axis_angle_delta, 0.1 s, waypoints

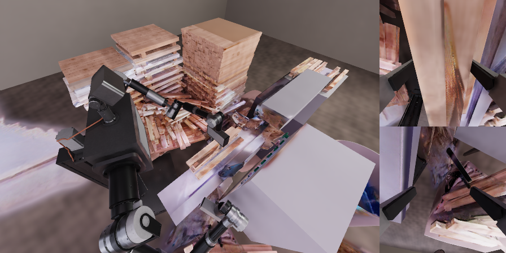R 310 -432 54, -6 1 -100, 64 -77 -5, 82. L 523 -62 72, 5 -7 -100, 31 -95 8, 72. Camera 184 -451 930, 20 56 -80, 94 -34 0

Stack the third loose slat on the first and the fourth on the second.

right position: 0.0 0.0 0.0; rotation: 0.74 0.13 0.66 0.1
left position: 1.2 -3.8 -0.8; rotation: -0.54 0.67 -0.52 0.5; gripper: 5.7
